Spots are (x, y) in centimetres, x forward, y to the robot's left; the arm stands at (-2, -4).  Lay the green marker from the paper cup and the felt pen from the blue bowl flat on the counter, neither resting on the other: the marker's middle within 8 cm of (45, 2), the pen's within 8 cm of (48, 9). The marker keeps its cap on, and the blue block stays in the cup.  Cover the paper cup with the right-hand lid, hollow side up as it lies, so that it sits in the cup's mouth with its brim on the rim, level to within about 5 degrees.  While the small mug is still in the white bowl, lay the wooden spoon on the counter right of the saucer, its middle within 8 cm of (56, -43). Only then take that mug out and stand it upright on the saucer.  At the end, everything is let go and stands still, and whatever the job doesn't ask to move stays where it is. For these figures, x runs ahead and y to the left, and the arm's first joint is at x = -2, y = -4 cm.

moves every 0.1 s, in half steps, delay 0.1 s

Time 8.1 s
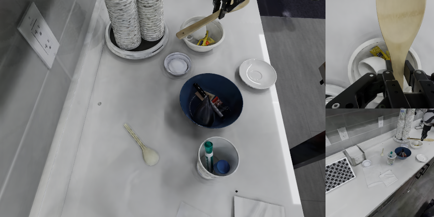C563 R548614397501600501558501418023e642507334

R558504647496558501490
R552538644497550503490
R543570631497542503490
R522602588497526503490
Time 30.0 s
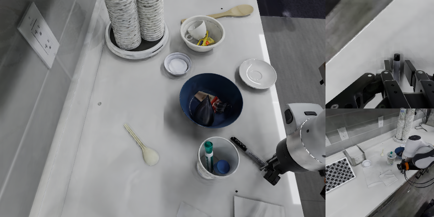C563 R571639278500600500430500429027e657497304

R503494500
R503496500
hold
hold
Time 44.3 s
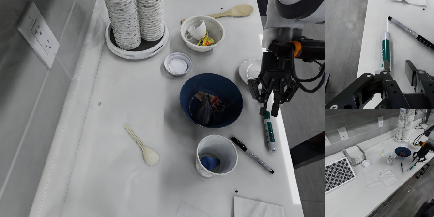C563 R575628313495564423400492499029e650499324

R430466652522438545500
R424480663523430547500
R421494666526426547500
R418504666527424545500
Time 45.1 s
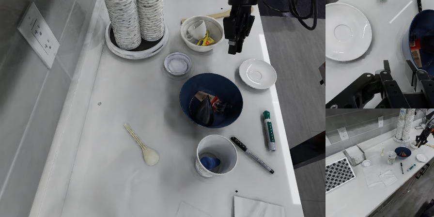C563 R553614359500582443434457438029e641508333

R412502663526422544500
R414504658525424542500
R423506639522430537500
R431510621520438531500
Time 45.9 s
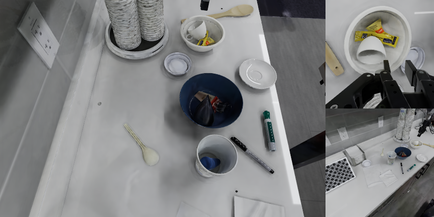C563 R533608396493592461492461408029e631525348

R492528510501484499500
R497526506501486499500
R500524503501488499500
R501524504499488499500
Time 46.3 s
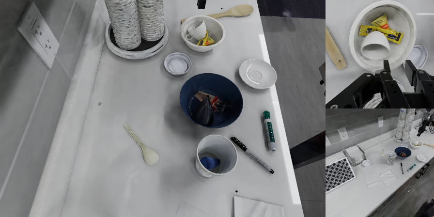C563 R532608397493592462496462408029e630528350

R503522503499492499500
R501516504
R500508503
hold
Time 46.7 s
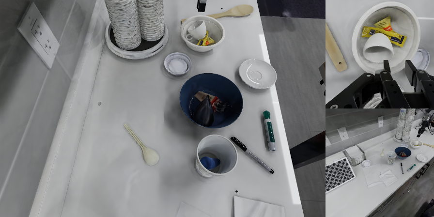C563 R532611398495592461499461408029e629531351

R499494499
R500494497
hold
hold
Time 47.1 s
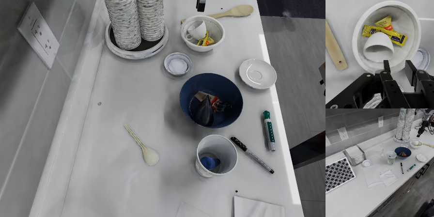C563 R532611398495592462500462408029e629532351

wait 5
R503516492500498500500
R502534485
R500556476501494501500
R496572471503494503500
R493574471506494503500
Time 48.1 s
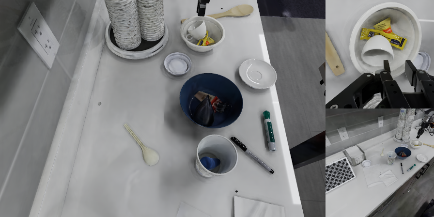C563 R532615396496592460501460408029e628532351

R493570474506496503500
R494556481506498503500
R495546488
R494530497
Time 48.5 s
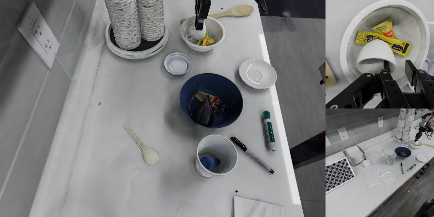C563 R532625391497592461502461408029e627532349

R496518501
R493510504
R493508504
R493506504
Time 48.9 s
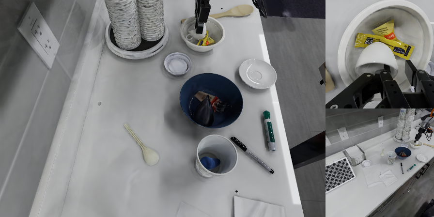C563 R532627390497592461502461408029e627532348

R493506504
R494506503503498503470
R497504500501498501470
R499502501501500501474
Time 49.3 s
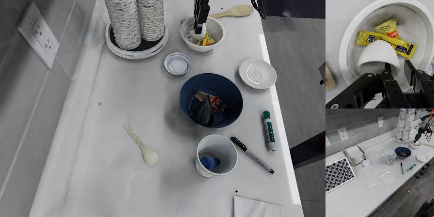C563 R531627391496592462503462408021e627532348

R499500501500500500483
R501500501500500500492
R501500501500500500492
R501500501500500500492
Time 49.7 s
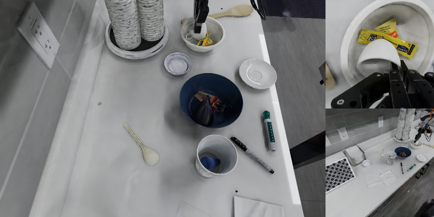C563 R531628391496593462503462407008e627532348

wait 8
R500478497
R500458497
R503422492
R509390486
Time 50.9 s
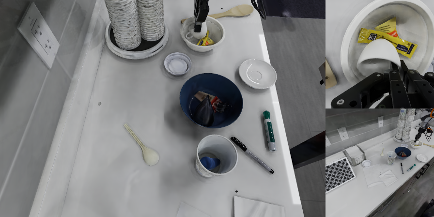C563 R531626391495593463503463407008e627530347

R540388461503502506492
R549412459504502504492
R583428431508502509492
R599450416516502518492
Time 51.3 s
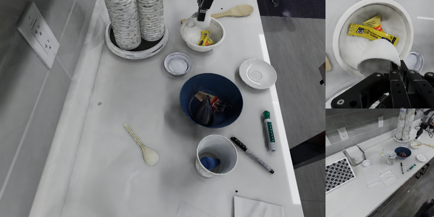C563 R532613389491593463505464407008e633521343

R599466416516500521492
R620474400521498527492
R613488414516498521492
R618492407522498531492
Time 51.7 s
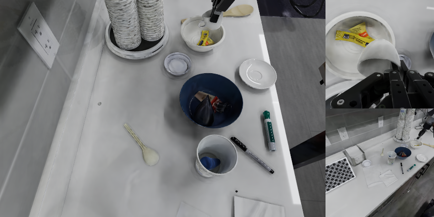C563 R541608379480594472507473404008e647504334

R600490423523496528492
R605488411529496541492
R583482422524496535492
R598492406526498538492
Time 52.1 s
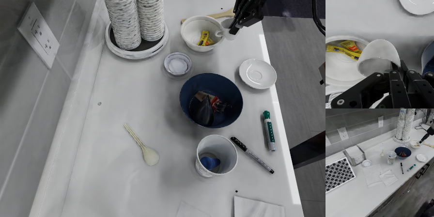C563 R554610369466592484510486401008e665493327

R604500398528498542492
R585498418522496534492
R586508422520496525492
R579512429516496521492
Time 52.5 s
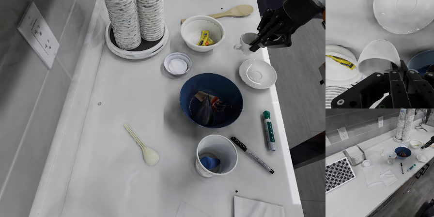C563 R568613357450587494511499401008e680489324

R558510442513496518492
R539506451511496515492
R514492471508496512492
R492478488507494510492
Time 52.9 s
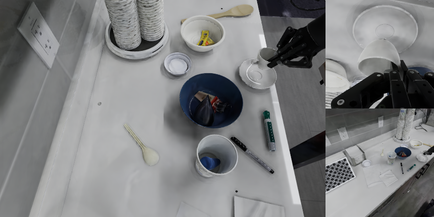C563 R581620348446584499511505401008e685488323

R474468502504496510492
R467464505504498510492
R466464504502498509492
R466462504502498509492
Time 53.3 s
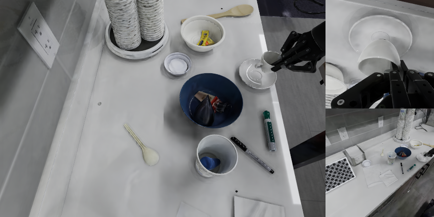C563 R583621346446584499512506401008e685488324

R470466503502498509493
R480478505503500506492
R491490502
hold
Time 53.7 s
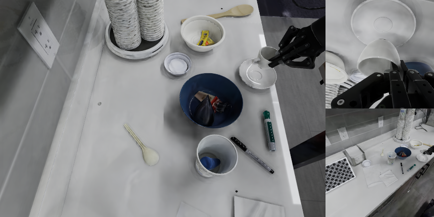C563 R579616347442582499512508401008e686488324

R501504499
R501504499
R501504499
R501504499
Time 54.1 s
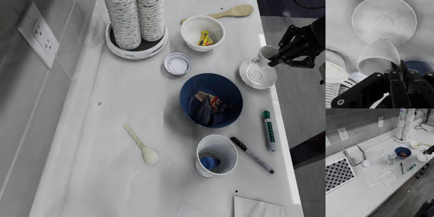C563 R578616347442581499512508401008e686488324

R500504500
hold
hold
hold
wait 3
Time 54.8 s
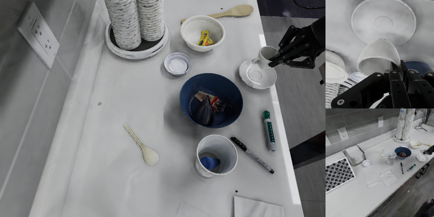C563 R579616347442582500512508401007e686488324

hold
hold
hold
hold
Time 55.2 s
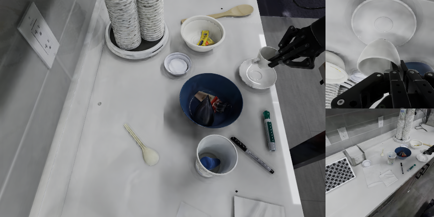C563 R578616347443582500512508401007e685488324

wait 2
R500512497502500496493
R500526497506500492493
R499544496506500492493
R496558496506500492493
R494556503506500495493
R492548510504498496493
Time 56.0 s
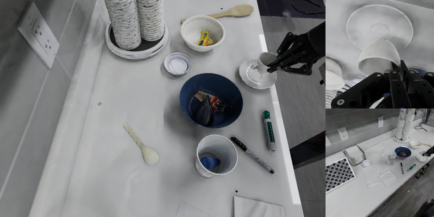C563 R579621345445584502512510401007e680489322

R489538512
R488530508
R490518504
R490508504
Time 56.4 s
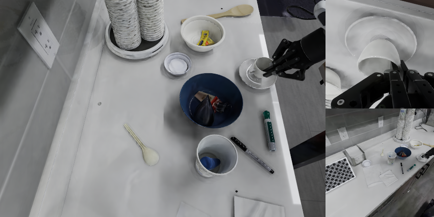C563 R579627346448585503512511401007e673490320

R491502502
R491498502
R493498501498498504517
R493498501498498504517
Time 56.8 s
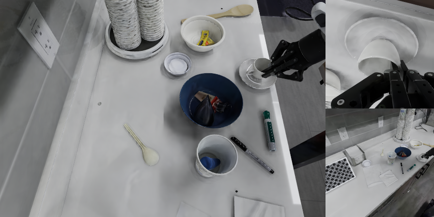C563 R579628346448585504512512401007e671490320

R496498501500498503516
R499500501499498501507
hold
hold
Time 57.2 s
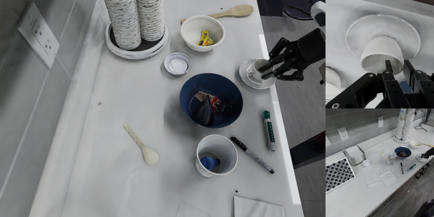C563 R578628346446584503512511401024e671490320

hold
R503502497
R503502497
R503502497
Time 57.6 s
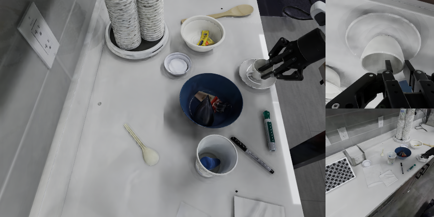C563 R578628346446584503513512402024e671490320

R506502497
R506502497
R504502499
hold
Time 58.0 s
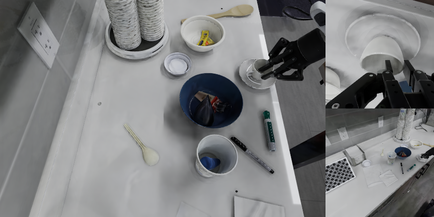C563 R578628346447585502513511401024e671490320

hold
hold
hold
R509482498
R519468497
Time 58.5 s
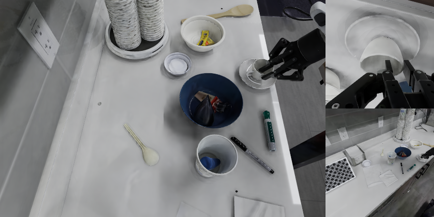C563 R578628346447585502513511401024e672490320

R511450501507490499500
R501436504516478497500
R463440512527458494500
R431452516534442490500
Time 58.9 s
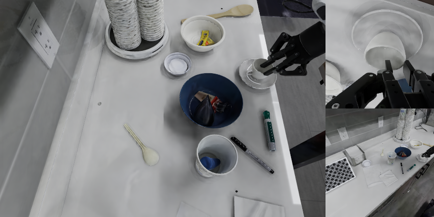C563 R578624348448586501521514403024e676489321

R401470527540426488500
R379486539545416484500e431516501
R364500550546408480500e400526499
R351510562548408478500e373538496
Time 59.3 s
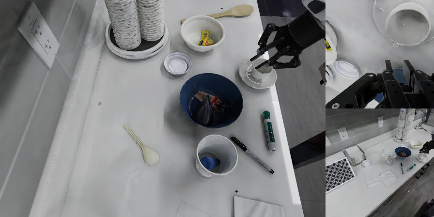C563 R567617349451587499552528420024e676489321

R345518567546412480500
R344522566545414481500
R357522559541422482500
R368518554536430486500
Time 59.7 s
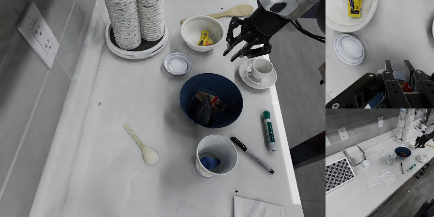C563 R548617355460592499584536458024e662494321

R396516546527446489500
R417512537522458491500
R443510527514472495500
R462506518509484498500
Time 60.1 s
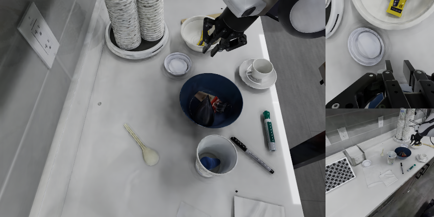C563 R535619360465594502593535486024e650499321

R475504511504490499500
R481502509501492499500
R484500509501494499500
R485500508
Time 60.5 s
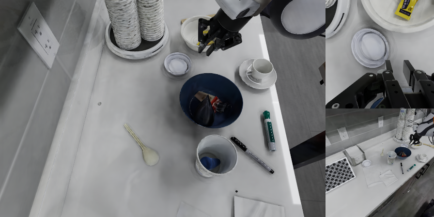C563 R532619361466594503594534491024e648501321

R487500506
R491502505
R494502503
hold
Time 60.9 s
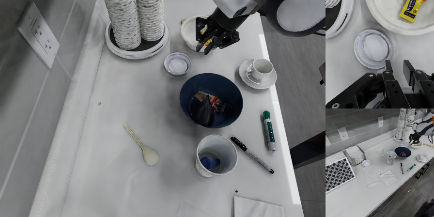C563 R531619362466594503594534493024e647502321

hold
hold
hold
hold
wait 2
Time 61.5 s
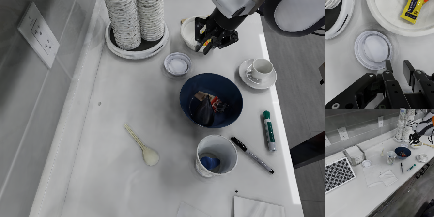C563 R530619362466594503594534493024e646502321

hold
hold
hold
R496516498
R489532499
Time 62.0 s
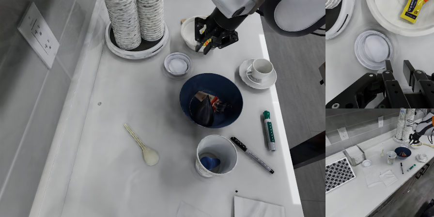C563 R530619362466594503594534493024e646502321

R479556500
R469574501
R462578505
R461574511
